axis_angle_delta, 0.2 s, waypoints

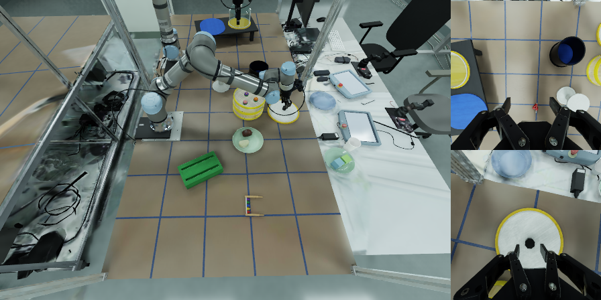R 836 -252 75, 22 6 -97, 23 -97 -1, 53. L 524 314 331, 3 2 -100, 4 -100 -2, 88. Camera 424 -1125 998, 0 49 -87, 100 -1 -1

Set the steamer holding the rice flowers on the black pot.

right position: -6.1 -1.1 5.5; rotation: 0.10 0.34 -0.93 13.5; gripper: 3.2
